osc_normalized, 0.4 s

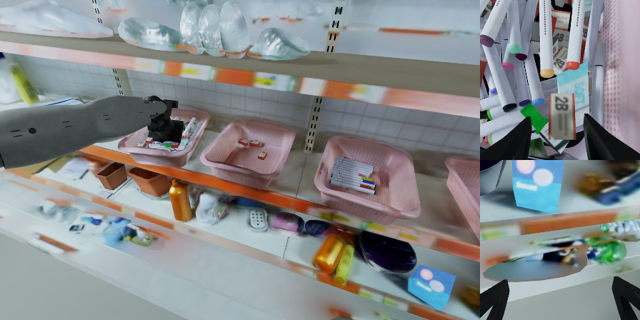R 600 -278 -201, 79 -8 -61, 1 -99 14, 89. L 571 683 106, 51 36 -78, 52 -85 -6, 45. Base. Head 33 36. Camera 112 80 546, 66 45 -59, 57 -82 1

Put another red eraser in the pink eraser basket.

[0.000, 0.000, 0.000, 0.000, 0.000, 0.000, -0.98, 0.032, 0.004, -0.120, 0.005, 0.021, -0.007, 1.00, 0.000, 0.000, 0.000, 0.000, 0.000]
